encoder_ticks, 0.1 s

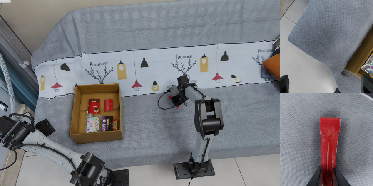R joints -1 114 76 -41 -8 -29, 408 -215 19, 21 13 -97, 48 -88 -2, 14. L joints 59 84 97 -79 11 22, 190 485 274, 38 25 -89, 58 -82 1, 86. Camera -89 48 985, 53 -3 -85, -10 -99 -3
2038,3343,2917,1585,1959,1724,14,2723,3001,3157,1150,2178,2293,86

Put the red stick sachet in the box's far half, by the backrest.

2091,3294,2992,1494,1959,1797,10,2723,3001,3157,1150,2178,2293,86
